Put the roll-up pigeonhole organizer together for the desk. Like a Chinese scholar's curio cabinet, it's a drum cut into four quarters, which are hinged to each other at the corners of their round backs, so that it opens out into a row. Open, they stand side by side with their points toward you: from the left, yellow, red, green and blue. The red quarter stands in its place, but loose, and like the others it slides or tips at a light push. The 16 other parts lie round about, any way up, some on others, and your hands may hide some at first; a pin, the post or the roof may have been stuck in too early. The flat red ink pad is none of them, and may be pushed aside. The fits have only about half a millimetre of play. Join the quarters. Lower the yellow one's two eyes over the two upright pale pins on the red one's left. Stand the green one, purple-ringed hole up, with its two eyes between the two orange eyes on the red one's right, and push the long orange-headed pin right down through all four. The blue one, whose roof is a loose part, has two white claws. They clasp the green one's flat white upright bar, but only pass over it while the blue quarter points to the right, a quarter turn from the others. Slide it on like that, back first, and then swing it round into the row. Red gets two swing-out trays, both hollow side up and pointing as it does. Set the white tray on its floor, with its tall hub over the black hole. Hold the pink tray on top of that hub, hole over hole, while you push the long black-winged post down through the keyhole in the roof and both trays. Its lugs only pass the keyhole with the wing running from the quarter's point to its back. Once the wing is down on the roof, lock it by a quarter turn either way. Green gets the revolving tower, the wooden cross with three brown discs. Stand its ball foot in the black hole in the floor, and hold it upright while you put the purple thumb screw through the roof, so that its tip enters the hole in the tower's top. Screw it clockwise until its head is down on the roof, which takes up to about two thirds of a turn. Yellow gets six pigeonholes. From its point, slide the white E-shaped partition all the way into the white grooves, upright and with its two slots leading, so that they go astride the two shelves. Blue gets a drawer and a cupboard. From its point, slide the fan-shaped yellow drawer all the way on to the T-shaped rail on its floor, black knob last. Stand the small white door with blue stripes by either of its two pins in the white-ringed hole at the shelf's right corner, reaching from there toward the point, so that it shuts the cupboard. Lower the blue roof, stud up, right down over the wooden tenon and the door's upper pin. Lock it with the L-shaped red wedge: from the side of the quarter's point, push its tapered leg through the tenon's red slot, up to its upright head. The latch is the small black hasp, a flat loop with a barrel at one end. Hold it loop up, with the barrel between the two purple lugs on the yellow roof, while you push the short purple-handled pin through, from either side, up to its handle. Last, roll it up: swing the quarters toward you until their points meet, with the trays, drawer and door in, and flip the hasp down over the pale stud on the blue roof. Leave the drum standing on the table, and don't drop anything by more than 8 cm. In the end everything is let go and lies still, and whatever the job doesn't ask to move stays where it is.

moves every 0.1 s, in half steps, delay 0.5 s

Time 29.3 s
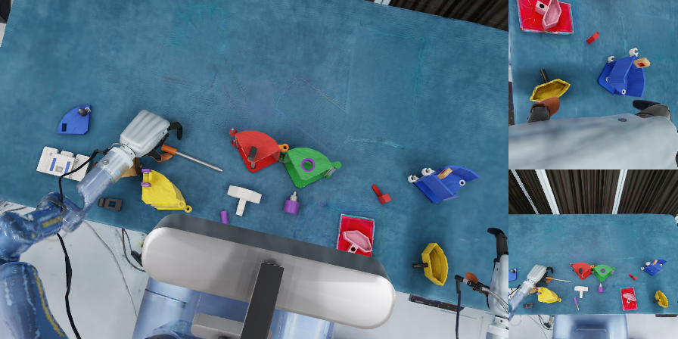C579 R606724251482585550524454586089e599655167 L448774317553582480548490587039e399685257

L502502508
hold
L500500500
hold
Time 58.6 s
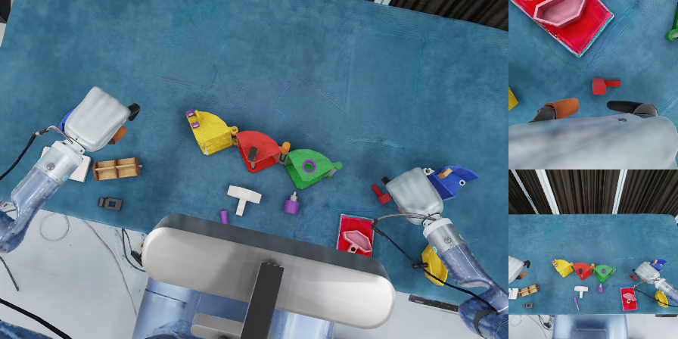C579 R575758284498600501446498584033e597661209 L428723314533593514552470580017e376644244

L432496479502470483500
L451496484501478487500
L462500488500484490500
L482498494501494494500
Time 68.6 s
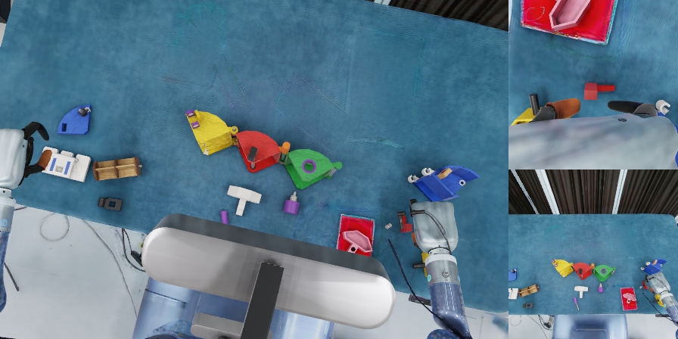C579 R587757269493600500496500600033e601661191 L395720304548580536498461592018e368650226

R515462529502526516500
R514468527505526511500
R514478524506528509500
R514480524508528508500
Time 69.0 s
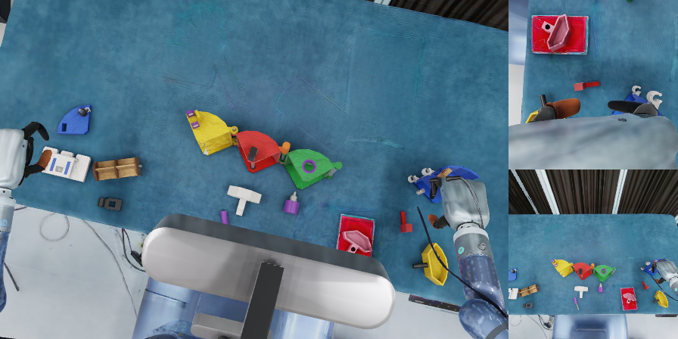C579 R591739278474596495514509599033e599641198 L395720304548580536498461592018e368650226

R515486521510530506500
R513490520512530506500
R511494520512530506500
R512498518511530504500
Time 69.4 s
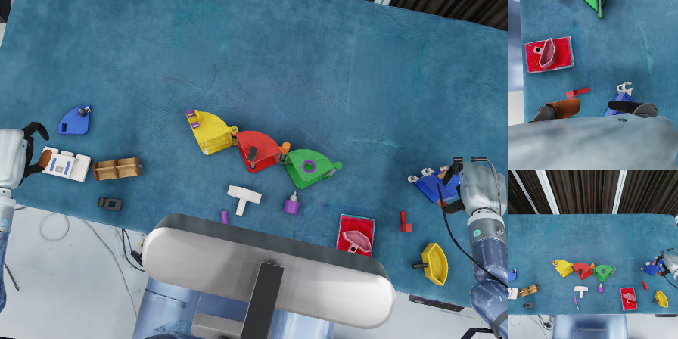C579 R594732284463593502531510595033e596634202 L395720304548580536498461592018e368650226

R507500515509522502500
R505500511508518500500
R505498511508518500500
R505500511509518502500
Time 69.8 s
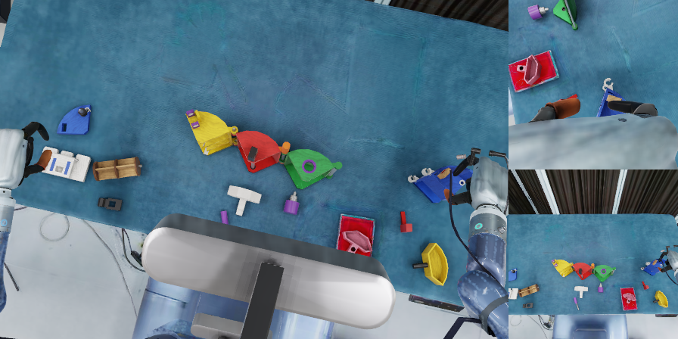C579 R597729288461591517550505586033e595635206 L395720304548580536498461592018e368650226

R502500510506512501500
R504500507504512501500
R502500510506514501500
R502500508504508501500
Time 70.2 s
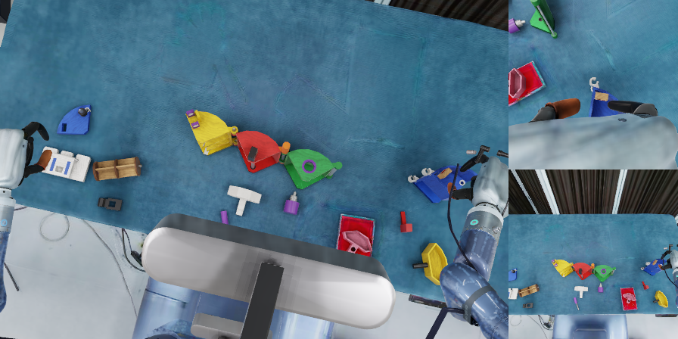C579 R600729291465589530565500576033e594639211 L395720304548580536498461592018e368650226

R497498505
R498496502
hold
hold
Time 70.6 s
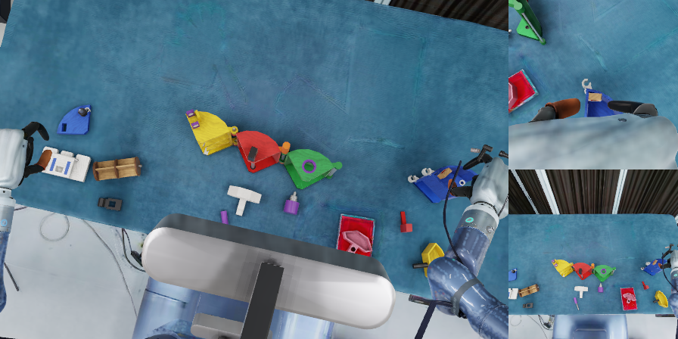C579 R601729292467587536571498570033e594642214 L395720304548580536498461592018e368650226

hold
hold
hold
hold
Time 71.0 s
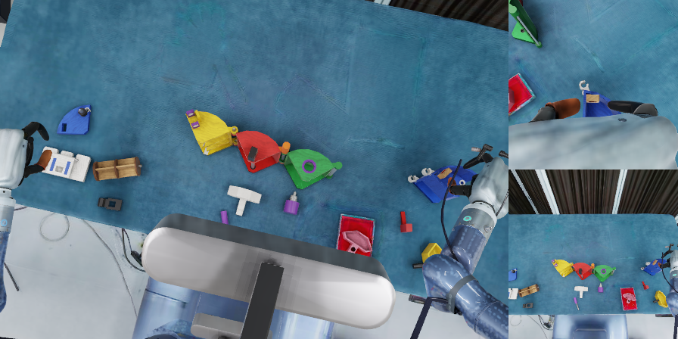C579 R601730292468587537573497569033e594644215 L395720304548580536498461592018e368650226

R497514505
R494528508
R493526504
R495522503
R497520505
R494522501
R497518503
